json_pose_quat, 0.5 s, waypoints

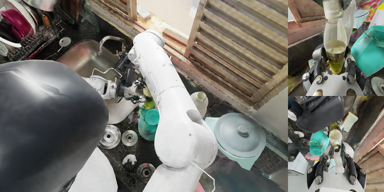R 450 60 374, 7 1 -100, 98 17 7, 26. L 454 53 275, 56 -83 2, -83 -56 0, 50. Camera 125 -183 1179, 31 26 -92, 64 -77 0
{"right": {"position": [0.450, 0.060, 0.374], "rotation": [0.024, 0.645, 0.763, 0.024], "gripper": 0.026}, "left": {"position": [0.454, 0.053, 0.275], "rotation": [0.335, 0.620, -0.329, 0.629], "gripper": 0.050}}

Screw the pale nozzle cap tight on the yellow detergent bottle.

{"right": {"position": [0.449, 0.059, 0.374], "rotation": [0.043, 0.764, 0.642, 0.037], "gripper": 0.000}, "left": {"rotation": [0.335, 0.619, -0.329, 0.629], "gripper": 0.008}}
